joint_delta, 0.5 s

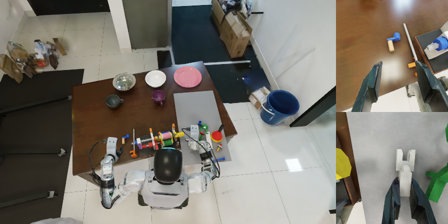R joints -31 -35 17 1 88 65 -60, 323 -150 37, 50 -2 -87, -2 -100 1, 14. L joints 23 34 47 -44 -43 72 -24, 207 297 150, 79 -6 -62, -7 -100 1, 49. Camera -181 -16 1235, 51 3 -86, 7 -100 0

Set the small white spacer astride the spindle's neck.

R562517489412541486426488 L500500500500500500500501
